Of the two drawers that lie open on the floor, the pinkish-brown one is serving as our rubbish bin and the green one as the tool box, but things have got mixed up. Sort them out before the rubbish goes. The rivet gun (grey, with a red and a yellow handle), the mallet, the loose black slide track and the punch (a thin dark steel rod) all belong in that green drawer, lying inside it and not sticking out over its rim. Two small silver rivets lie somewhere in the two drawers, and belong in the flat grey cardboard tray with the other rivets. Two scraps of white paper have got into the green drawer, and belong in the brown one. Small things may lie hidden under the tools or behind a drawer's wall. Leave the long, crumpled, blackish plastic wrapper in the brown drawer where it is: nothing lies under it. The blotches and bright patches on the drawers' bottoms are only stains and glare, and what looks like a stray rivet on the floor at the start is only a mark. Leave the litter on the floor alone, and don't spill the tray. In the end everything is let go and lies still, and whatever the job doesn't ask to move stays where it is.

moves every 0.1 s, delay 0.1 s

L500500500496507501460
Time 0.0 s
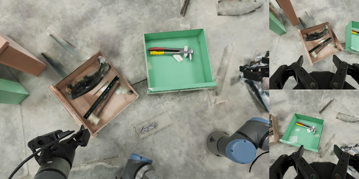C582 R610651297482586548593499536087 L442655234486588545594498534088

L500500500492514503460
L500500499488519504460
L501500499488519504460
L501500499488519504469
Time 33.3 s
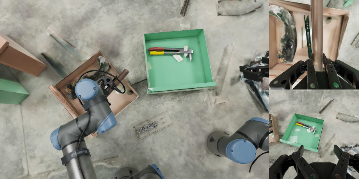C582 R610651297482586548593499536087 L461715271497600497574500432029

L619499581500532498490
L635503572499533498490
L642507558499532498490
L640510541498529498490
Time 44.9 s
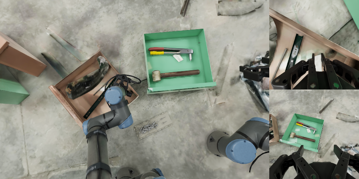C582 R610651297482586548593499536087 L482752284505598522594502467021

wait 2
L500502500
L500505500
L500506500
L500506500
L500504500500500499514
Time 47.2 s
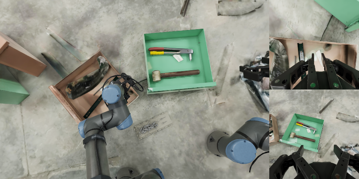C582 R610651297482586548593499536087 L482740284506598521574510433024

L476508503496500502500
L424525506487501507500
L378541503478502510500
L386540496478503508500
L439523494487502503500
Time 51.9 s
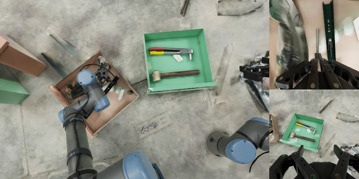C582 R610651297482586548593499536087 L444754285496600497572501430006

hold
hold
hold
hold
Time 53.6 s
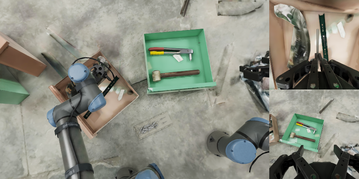C582 R610651297482586548593499536087 L444725284496600496572500430006

L500483500
hold
hold
L504501506500502500494
L518499523500507500494
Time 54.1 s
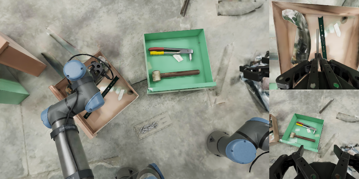C582 R610651297482586548593499536087 L444721284496600497572500430006

L539496546500514499494
L564494565500520498494
L587495576500525498494
L608498579499529498494
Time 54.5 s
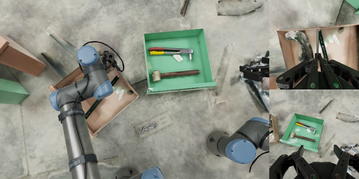C582 R610651297482586548593499536087 L460719301497600497558500418006

L624501573499530498494
L633504562499530497494
L633506546499528497494
L623507532499525498494
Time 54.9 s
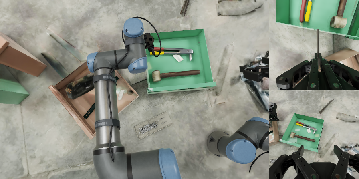C582 R610651297482586548593499536087 L504719327499600497524498403006

L599507518499519499494
L564505508499512499494
L528503502499505499494
L507501500
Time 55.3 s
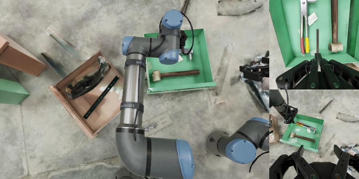C582 R610651297482586548593499536087 L537722334500600496502496400006

hold
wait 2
L500520502
L500562504
L500600502
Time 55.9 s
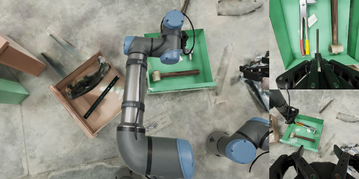C582 R610651297482586548593499536087 L537726334500600496502496400006

L499593497
L499550496
L500514498
hold
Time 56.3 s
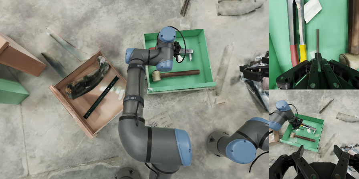C582 R610651297482586548593499536087 L537752334500600496502496400006

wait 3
L500502500
L500504500500501501494
L499505500
L499505501
L499503501501500500514
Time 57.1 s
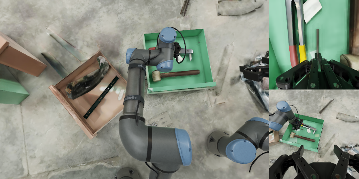C582 R610651297482586548593499536087 L537754334499600496501496400006

L499502500500500500511
L499500500500500500511
L499497501
L499492501
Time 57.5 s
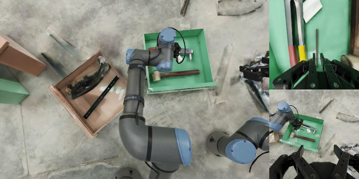C582 R610651297482586548593499536087 L537754334499600496501496400017

L499485500
L500470500500500500531
L500458501501500500531
L504446501501500500530
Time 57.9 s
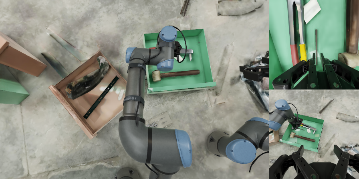C582 R610651297482586548593499536087 L537748333499600496501496400025

L508441501501500500516
L523444501500508500500
L535451501500516499500
L528471501500538499500
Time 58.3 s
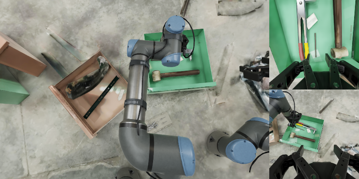C582 R610651297482586548593499536087 L542729334499600496496496400048

L512488500500553498500
L500500500500541499500
L500500500500518499500
L499498500
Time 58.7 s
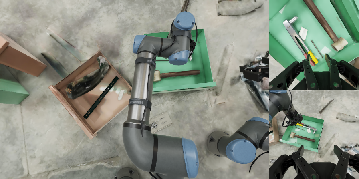C582 R610651297482586548593499536087 L548725334499600496448497414048

L499498500
L499498500
L500497501
L500497501
L500498500
